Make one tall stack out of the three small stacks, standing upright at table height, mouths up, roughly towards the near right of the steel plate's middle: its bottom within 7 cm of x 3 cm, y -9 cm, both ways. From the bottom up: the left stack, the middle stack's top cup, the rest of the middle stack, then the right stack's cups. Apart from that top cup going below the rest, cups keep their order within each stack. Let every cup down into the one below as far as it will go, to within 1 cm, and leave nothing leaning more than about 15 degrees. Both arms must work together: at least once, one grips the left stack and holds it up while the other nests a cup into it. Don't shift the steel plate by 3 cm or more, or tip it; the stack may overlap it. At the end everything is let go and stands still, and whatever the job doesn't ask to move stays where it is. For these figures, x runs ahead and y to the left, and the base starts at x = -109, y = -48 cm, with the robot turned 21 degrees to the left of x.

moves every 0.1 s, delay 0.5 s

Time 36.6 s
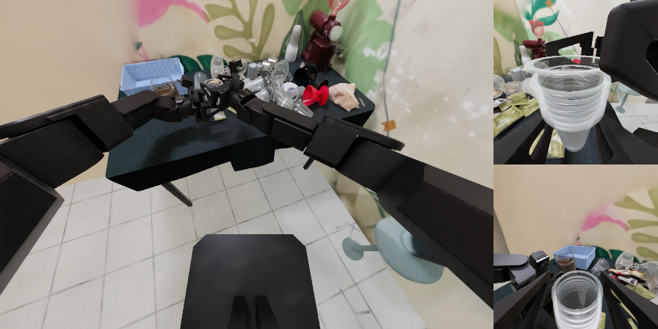C559 R471569368424486564563510577084e574564299 L478590367595507531531500405053e409549292

R510495491500499498500
R520493482501499497500
R531491476501500494506
R537498477499502490506
R524495480501500493500
R519494483498502493500
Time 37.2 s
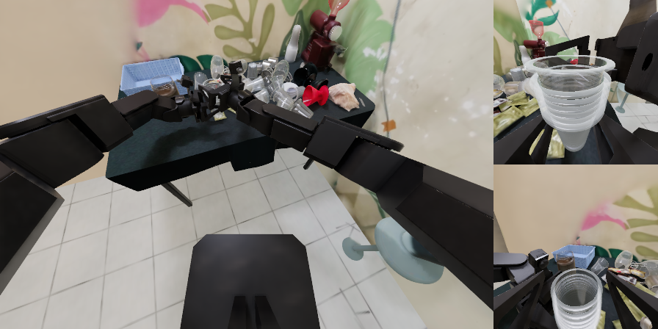C559 R472570368425487564564510576093e575565298 L478590367595507531531500405053e409549292

R523498488494507490500
R527496490494510491500e518500492
R528496495493512492500e513500493
R522498496491512494500
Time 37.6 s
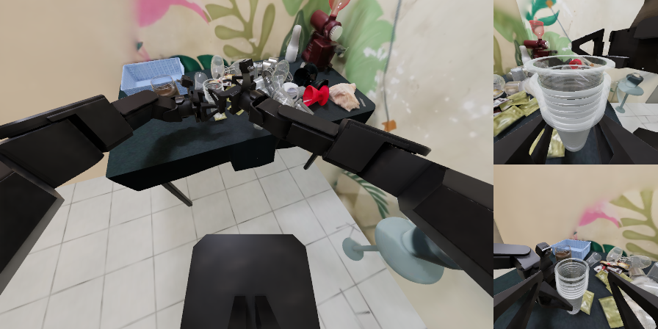C559 R482568362425495566566504575099e586564295 L478590367595507531531500405053e409549292

R523497497492512493500
R522498501490511494500
R519498503489510495500
R516497507489511496500
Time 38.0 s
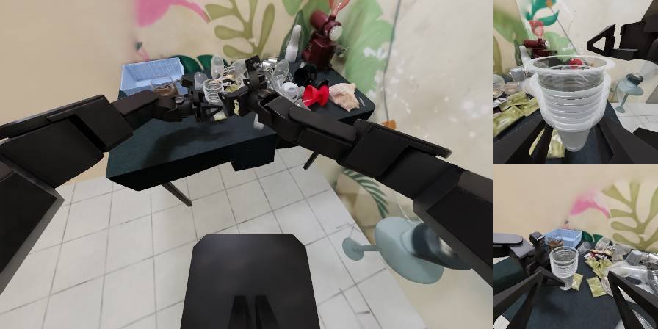C559 R491570359435512575575500566099e592563293 L478590367595507531531500405053e409549292

R512498508488510496500
R507500507487509497500
R507500509487510497500
R511503511487511496500
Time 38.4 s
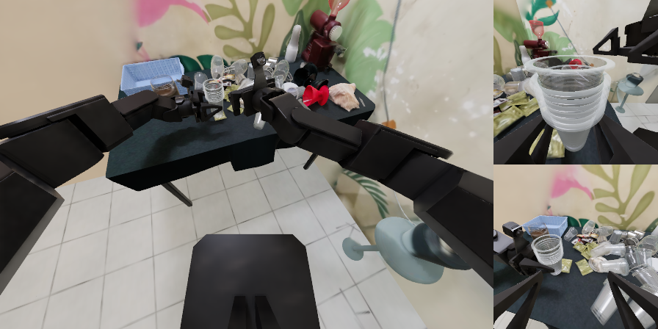C559 R500572359451531582586503550099e592562293 L478590367595507531531500405053e409549292

R512504512487512496500
R513503513487512496500
R512503513486511496500
R514503513486512496500e486482511
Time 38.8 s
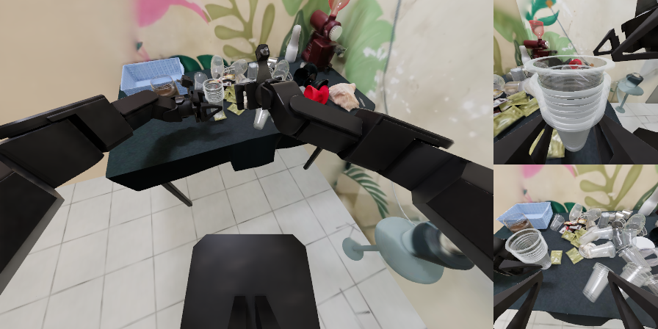C559 R505574361466549580593506536099e590558297 L478590367595507531531500405053e409549292

R515503514487513495500e486482510
R514504514487512496500
R514502514487512496500
R515503514487513496500
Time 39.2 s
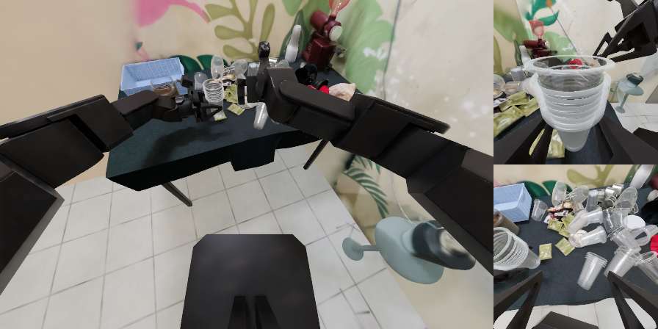C559 R510578363481567571598507519099e585552302 L478590367595507531531500405053e409549292

R513506514487513497500
R509509514486513499495
R508512514486514501495
R507511514487513502491
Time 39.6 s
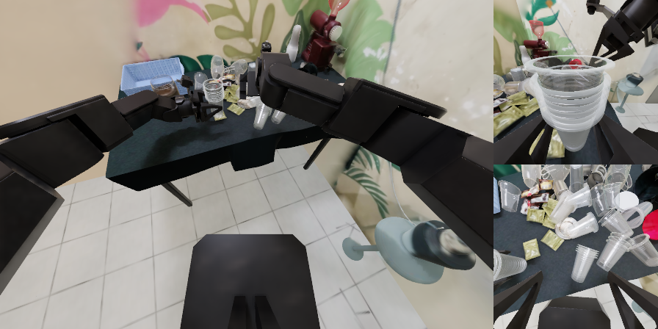C559 R514582366495582557600505502099e579546305 L478590367595507531531500405053e409549292

R506509512489512502494e481483506
R507504512492511502500e484481506
R508494513498506498500
R505498508497505500495
